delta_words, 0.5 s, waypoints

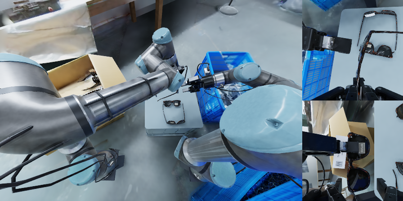R 195 541 361, -92 40 -2, 40 92 1, 68. L 161 543 430, 38 92 1, -91 38 -18, 6. Camera 1129, 0 89 45, 100 0 0

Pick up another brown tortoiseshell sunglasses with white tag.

R left 32 down 14 near 2 tipaway 0 close 40 L close 6
